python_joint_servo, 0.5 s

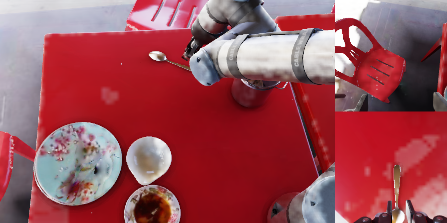R joints -72 -104 -123 -26 98 155, 539 -304 75, 21 22 -95, -71 71 1, 23. L joints -45 -53 -111 -86 70 41, 373 439 430, 47 -1 -88, 0 -100 1, 87. Camera 1 -5 875, 42 -19 -89, -35 -93 4
right.servo_j([-1.249, -1.819, -2.155, -0.459, 1.708, 2.701])
right.gripper.move(0.023)
left.servo_j([-0.786, -0.923, -1.930, -1.504, 1.226, 0.716])
left.gripper.move(0.087)

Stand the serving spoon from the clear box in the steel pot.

right.servo_j([-1.219, -1.890, -2.114, -0.521, 1.656, 2.719])
left.gripper.move(0.088)
